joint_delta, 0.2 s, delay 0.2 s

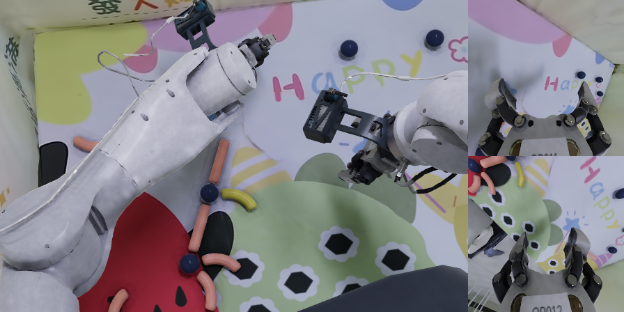R joints 61 -77 -85 -122 35 -16 12, 367 -175 193, 20 28 -94, 81 -58 0, 74. L joints 26 -88 -9 -51 -33 43 -11, 611 -42 96, 56 -27 -79, 24 -86 46, 126. Camera 116 50 1042, 31 -5 -95, -15 -99 0

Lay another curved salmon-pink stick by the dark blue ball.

R500500500500500500500501 L491500507506493502497500
